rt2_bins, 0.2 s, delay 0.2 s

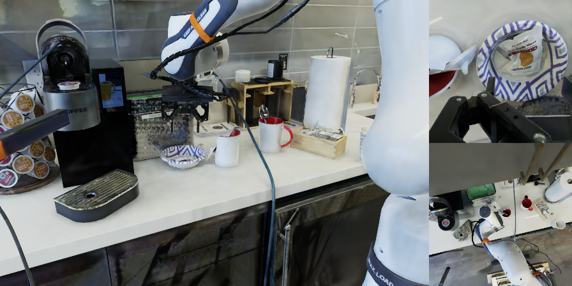R 653 160 126, 19 -4 -98, 32 95 3, 75. Camera -249 437 451, 86 -36 -36, -38 -92 0

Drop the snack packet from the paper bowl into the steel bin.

0 128 128 129 128 128 128 38
